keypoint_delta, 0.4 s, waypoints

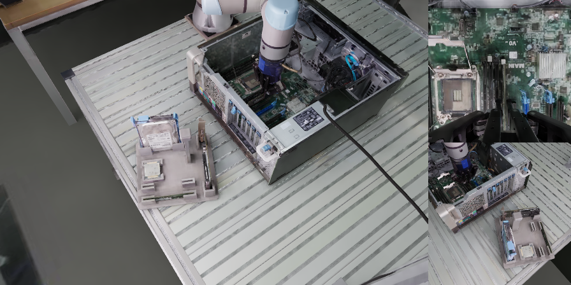R 156 834 673, 0 100 0, 56 0 -83, 10. Camera 889, 0 86 51, 100 0 0

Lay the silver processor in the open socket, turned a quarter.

R493456506504501495498501504
